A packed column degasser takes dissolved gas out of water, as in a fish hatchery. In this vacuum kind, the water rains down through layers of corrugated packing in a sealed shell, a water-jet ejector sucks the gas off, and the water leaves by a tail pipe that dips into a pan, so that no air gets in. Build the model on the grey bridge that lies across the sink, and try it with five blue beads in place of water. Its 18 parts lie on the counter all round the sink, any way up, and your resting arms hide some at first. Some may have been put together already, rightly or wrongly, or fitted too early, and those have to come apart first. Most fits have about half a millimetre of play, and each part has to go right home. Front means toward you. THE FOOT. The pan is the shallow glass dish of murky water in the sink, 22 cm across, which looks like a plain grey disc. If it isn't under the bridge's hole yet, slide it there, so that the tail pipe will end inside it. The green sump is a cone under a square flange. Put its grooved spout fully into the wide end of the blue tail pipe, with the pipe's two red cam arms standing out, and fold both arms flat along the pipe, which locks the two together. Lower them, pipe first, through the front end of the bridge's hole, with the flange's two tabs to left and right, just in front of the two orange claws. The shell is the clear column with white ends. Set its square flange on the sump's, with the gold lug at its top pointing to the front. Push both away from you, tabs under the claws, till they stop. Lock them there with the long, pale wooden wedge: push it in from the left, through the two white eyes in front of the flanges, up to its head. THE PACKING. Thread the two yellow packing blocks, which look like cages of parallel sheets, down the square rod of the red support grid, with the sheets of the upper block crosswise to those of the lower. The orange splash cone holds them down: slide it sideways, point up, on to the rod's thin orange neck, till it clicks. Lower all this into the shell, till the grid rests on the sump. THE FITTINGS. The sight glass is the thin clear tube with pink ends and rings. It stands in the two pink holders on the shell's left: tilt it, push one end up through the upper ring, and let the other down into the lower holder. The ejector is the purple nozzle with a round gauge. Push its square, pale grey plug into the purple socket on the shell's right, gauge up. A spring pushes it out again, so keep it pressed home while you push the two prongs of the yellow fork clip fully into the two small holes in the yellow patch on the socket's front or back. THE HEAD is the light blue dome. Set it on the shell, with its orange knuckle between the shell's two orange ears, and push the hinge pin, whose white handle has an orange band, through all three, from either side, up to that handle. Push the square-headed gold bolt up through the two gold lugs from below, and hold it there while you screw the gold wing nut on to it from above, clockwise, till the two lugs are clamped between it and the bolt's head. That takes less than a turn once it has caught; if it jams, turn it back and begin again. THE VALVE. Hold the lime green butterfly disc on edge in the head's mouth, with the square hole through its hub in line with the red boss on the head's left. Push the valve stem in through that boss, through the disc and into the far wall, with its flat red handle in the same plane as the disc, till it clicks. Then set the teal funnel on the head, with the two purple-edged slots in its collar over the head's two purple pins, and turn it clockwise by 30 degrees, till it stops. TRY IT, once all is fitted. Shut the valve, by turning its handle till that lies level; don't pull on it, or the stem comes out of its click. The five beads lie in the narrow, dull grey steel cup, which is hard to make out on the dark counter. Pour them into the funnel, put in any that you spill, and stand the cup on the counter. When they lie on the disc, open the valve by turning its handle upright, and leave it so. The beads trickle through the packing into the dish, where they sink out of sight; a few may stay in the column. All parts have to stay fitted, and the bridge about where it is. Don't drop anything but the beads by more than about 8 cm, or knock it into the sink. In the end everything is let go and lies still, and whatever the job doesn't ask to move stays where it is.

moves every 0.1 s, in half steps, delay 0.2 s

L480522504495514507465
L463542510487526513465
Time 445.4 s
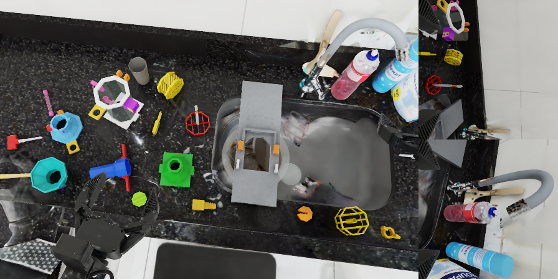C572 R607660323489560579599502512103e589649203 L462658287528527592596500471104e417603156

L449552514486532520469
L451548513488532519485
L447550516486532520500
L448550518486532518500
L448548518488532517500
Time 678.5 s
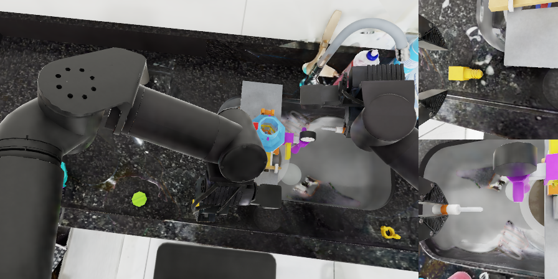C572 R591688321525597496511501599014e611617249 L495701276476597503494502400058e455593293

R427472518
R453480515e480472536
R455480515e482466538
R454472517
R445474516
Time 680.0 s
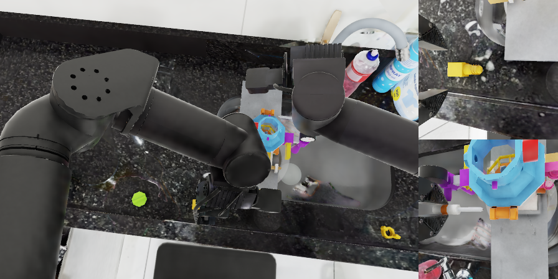C572 R563681326525597495513501599014e595606267 L494702275474597503493501400058e458592293

R492498505
R498496502e499480508
R502496502e503480508
R503490508
R500496504
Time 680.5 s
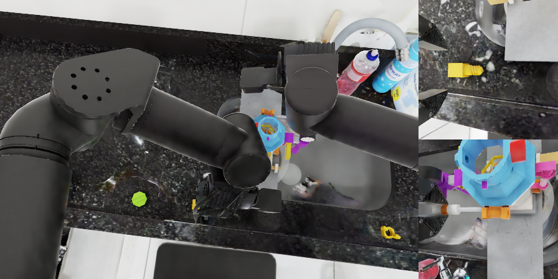C572 R561681326525597496513501599014e593603270 L494702276474597503492501400058e459592293

R500498502
hold
hold
hold
hold
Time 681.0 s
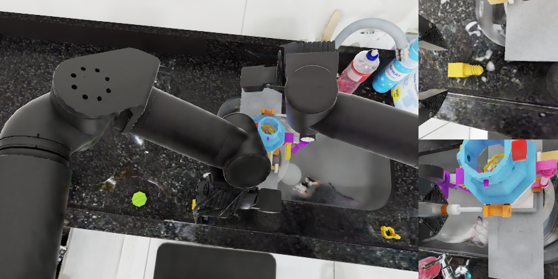C572 R561681327526597496513501599014e593602270 L494702276474597503492501400058e459592293

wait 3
R500498502
R500498504500498502490
hold
Re506492501
Re504492502
hold
hold
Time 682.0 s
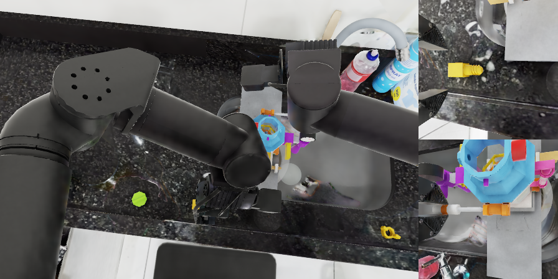C572 R561680327525597496512501599014e594601270 L494702276474597503492501400058e459592293

hold
hold
R500502498
hold
R496500500
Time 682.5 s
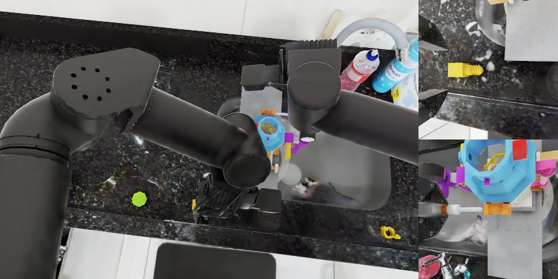C572 R561680327525597497512500599014e594601270 L494702276474597503492501400058e459592293

R494500501
R490500501e493482509
R490500501e493478511
R493494507
R488498503
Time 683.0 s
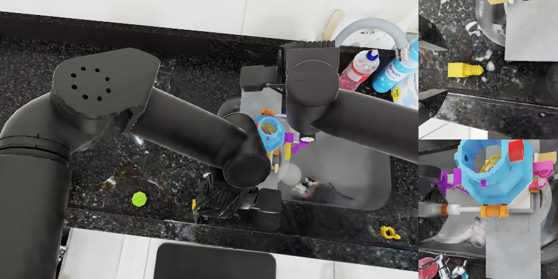C572 R560681327525597496512501599014e593600271 L494702276474597503492501400058e459592293

R488500501
R484500502
R486500500
R486500500e489488507
R484502502e487486509
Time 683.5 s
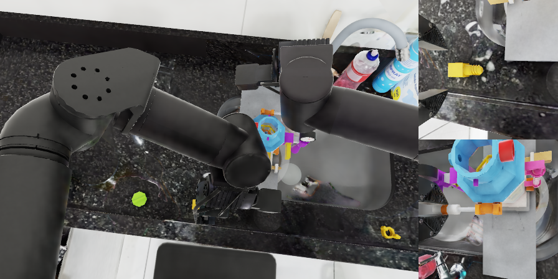C572 R558680328525597497512500599014e591598272 L494702276474597503492501400058e459592293

R486500501
R486500501
R486500501
R486500501
R486500500
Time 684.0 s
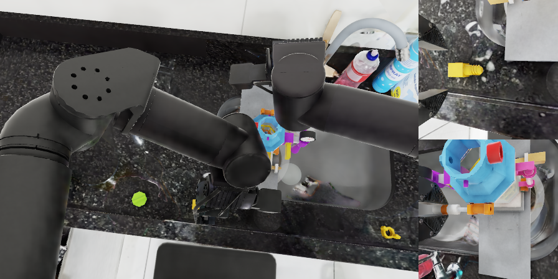C572 R554680328525597497512500599014e588596274 L494702276474597503492501400058e459592293

R484500500
R486500501
R492502501
R494502499
R492500499
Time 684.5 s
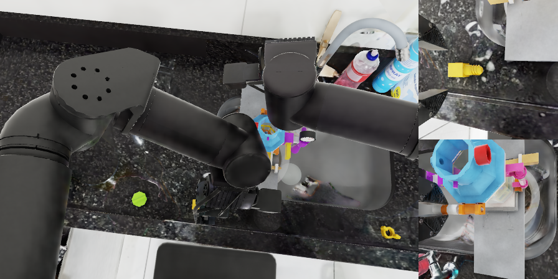C572 R551680329525597497512500599014e586597275 L494702276474597503492501400058e459592293

R492500499
R494502501
R496502500
R496500498e498492502
R496500498e498492502
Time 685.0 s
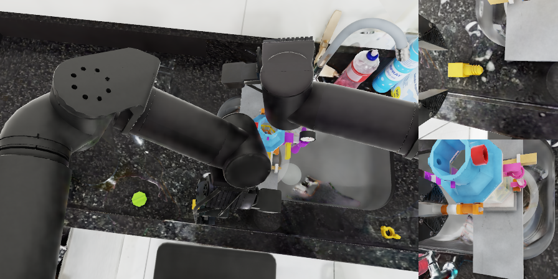C572 R551680329525597497512500599014e585597275 L494702276474597503492501400058e459592293

R496500500
R496500500
hold
hold
R498500498500500502514
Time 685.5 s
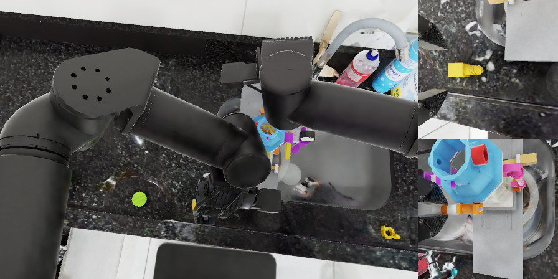C572 R550680329525597497512500599013e584596275 L494702276474597503492501400058e459592293

R498500498500500502510
R498500498500500500508
R504502500
hold
hold
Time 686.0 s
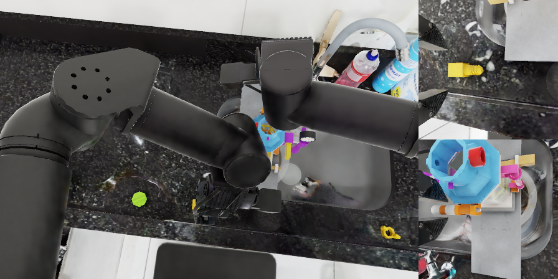C572 R550680329525597497512500599022e584596275 L494702276474597503492501400058e459592293

hold
R496480502
R490460503
R485448506
R484448504
R490468503
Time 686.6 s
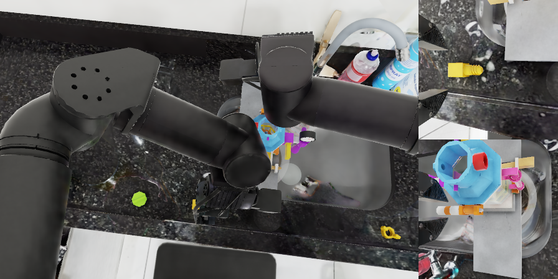C572 R549676329525597496512501599022e584593276 L494702276474597503492501400058e459592293

R496488502
hold
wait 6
R494480501
R488460501
R485448508
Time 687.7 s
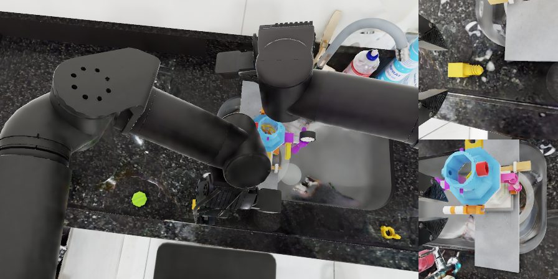C572 R547670329525597496512501599022e583589277 L494702276474597503492501400058e459592293

R487448507
R492468505e492466505
R498488504e494478503
R502496504
hold
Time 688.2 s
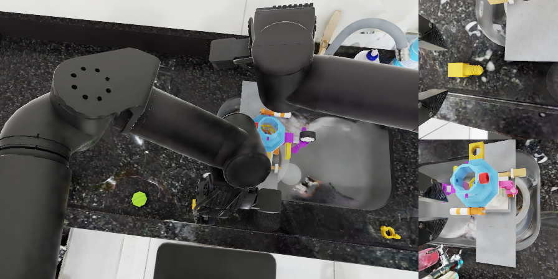C572 R544661329525597496512501599022e582582278 L494702276474597503492501400058e459592293

hold
hold
R513504491498484500519
R524508479496470500519
R535508474496464502514
R535508474496462502505
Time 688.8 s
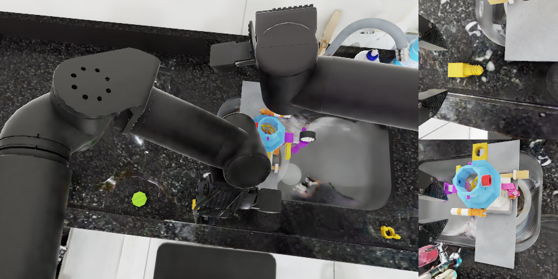C572 R545661328525597497507501600026e583581278 L494702276474597503492501400058e459592293

R535508474496462502500e561480473
R533508472494462501500e556478474
R523502486498478500500
R512500495
hold
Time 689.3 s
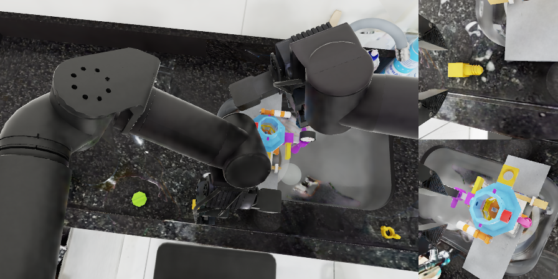C572 R553664321523597502472505596040e599578272 L494702276474597503492501400058e459592293

hold
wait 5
R527502491498490500500
R556504480496480500500
R571508472496476500500
R572506474496476500500
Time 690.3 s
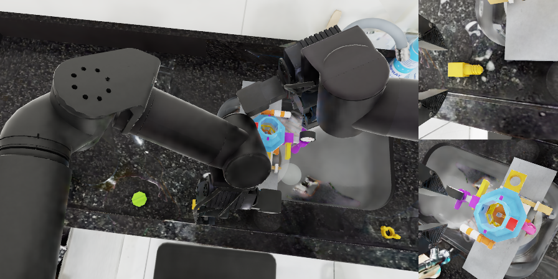C572 R557664320523597503466505594040e604577268 L494702275474597503492501400058e459592293

R571506472496476500500
R572506474496476500500
R571506472496476500500
R571506472496476500500
R568506475496478502500
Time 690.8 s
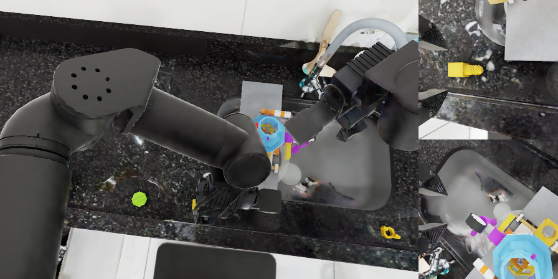C572 R574665314521598505445508583040e620575255 L494702275474597503492501400058e459592293

R565510471496474502500
R567514467496470500500
R548512475498480500500
R542512475496480500500
R543516469496468502500
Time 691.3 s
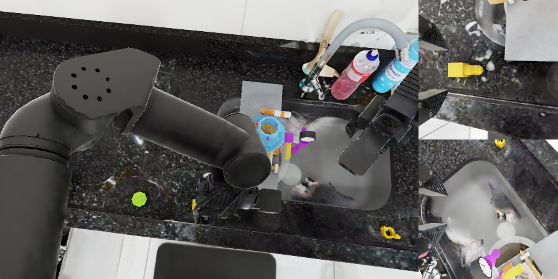C572 R590668306519598507426509567040e630575241 L494702275474597503492501400058e459592293

R548524463494464503500e521516453
R544526459494466501500e518516460
R536530458494466501500
R532530458494464503500
R528530459494464503500
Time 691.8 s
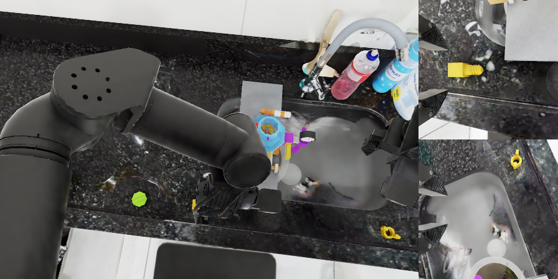C572 R600672298515598509410510542040e635577232 L494702275474597503492501400058e459592293

R526530459494466501500
R522530459494464501500
R520532458494464501500
R519532456492464503500
R517532454492464503500
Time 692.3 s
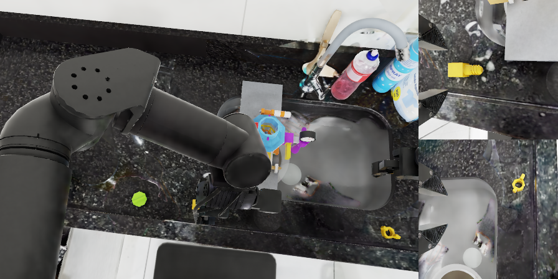C572 R605679290511599510401510512040e636578227 L494702275474597503492501400058e459592293

R519532456494464501500
R515532454494464501500
R513532454492464503500
R513532454492464503500
R515530454492464501500
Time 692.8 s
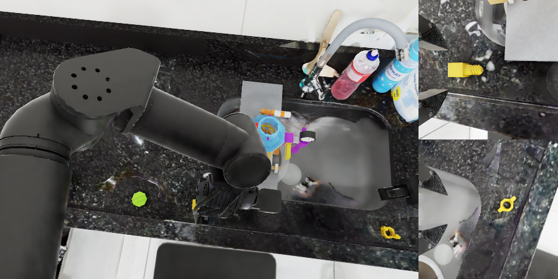C572 R611687279507599508404509474040e637579222 L494702275474597503492501400058e459592293

R515532452492464503500
R513532452494464503500
R513532450492464503500
R504520465494478503500
R505518469496482500500
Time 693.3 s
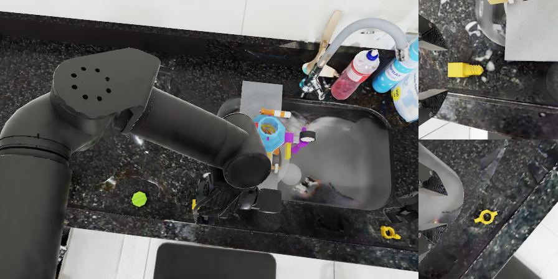C572 R616694270503600505418506444040e639581216 L494702275474597503492501400058e459592293

R507520473496478500500
R504524465494478503500
R501516476496488502500
R500512478496490502500
R502510484498488502500
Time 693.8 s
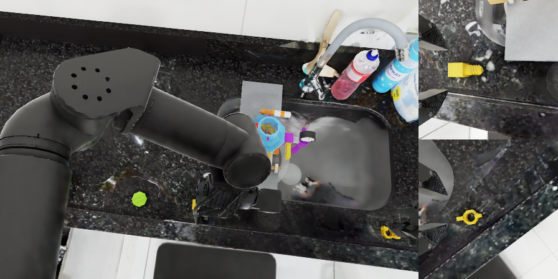C572 R618699264502600503430503429040e639582211 L494702275474597503492501400058e459592293

R502512480498490502500
R502514480496490500500
R502512482496488500500
R500512484496488502500
R500510484498492502500
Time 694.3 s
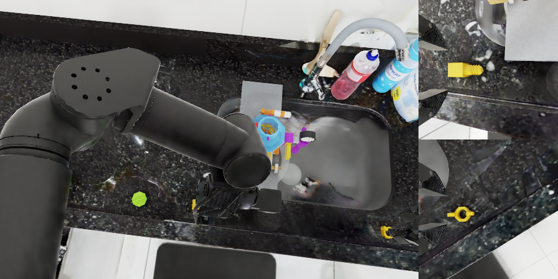C572 R619701261501600502436502423040e639583207 L494702275474597503492501400058e459592293

R501508488
R497504490
R497502494
R498502496
R500502496
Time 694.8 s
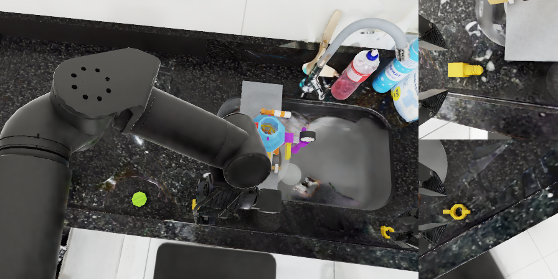C572 R620702259501600501441501419040e639583205 L494702275474597503492501400058e459592293

R500502496
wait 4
R498518500500502500480 L494516501498500500480
R498534500500502500480 L490530501498498500480
R500526498498500500484 L492526497498498500485
R502522498498500500494 L491524495498500500494
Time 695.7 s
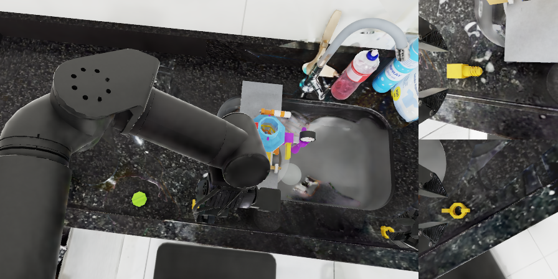C572 R619704259500600501440501420031e639583206 L494704276474597503492501400049e458592292

R500522500 L492524497
R500522500 L491524495
R500514498 L495516494
R500512500 L496514496
R500514500 L496514498
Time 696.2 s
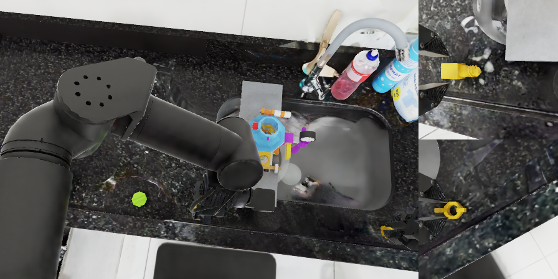C572 R620710259500600501440501420021e639584211 L492709276474597502493500400039e457596292

R500514500 L494516497
R500514498 L494518497
R500514500 L494516497
R500508500 L496510496
L498506496
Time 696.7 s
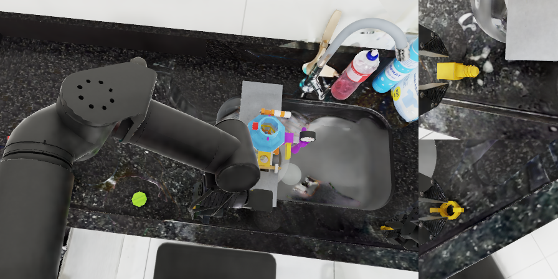C572 R620713259500600501440501420021e639585213 L492712276475597502493500400039e457598291

L498504498
L498502498
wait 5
R500500500500500500479 L500500500500500500471
R500500500500500500479 L500500500500500500471
R500500500500500500487 L500500500500500500478
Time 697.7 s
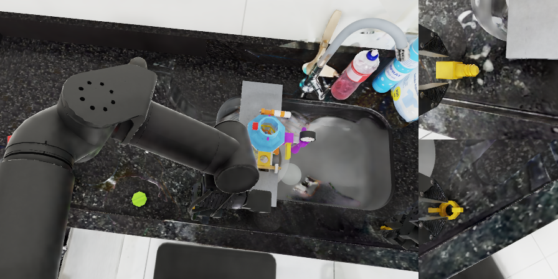C572 R620714259500600500440500420017e639585214 L491713276474597502493500400036e457599291

R500500500500500500494 L500500500500500500485
R500500500500500500494 L500500500500500500485
R500500500500500500494 L500500500500500500485
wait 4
R498474500 L502474500500500498490
R496446502 L504446502500500496490
R474442521502498500494 L520452514500500482490
R451452535 L531472525499500470490
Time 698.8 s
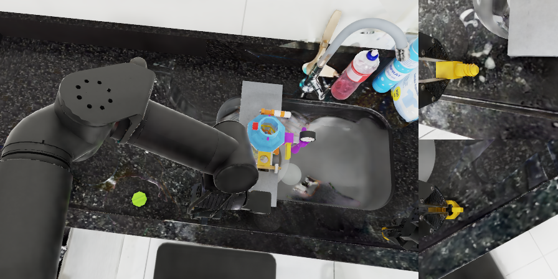C572 R619712258500600499440500420007e639585213 L491712275474597501493500400026e456598291

R457470531 L520488514497500476490
R457472533504496500494 L519490512497500476490
R449470532502496500494 L528492513497500472490
R455474533502494500494 L518492514498498478490
R457474533 L518492514499498476490
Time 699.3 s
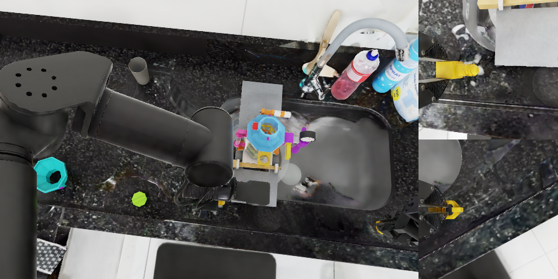C572 R609702262500600499441500419007e638582217 L497706278496600500492499400026e442594292

R447472532502496500494 L528492515499500470490
R457476531 L515494510498500478490
R457476527500496500494 L513496513498500480490
R447472528500496498494 L524494516497500472490
R457476531 L513496513498500478490
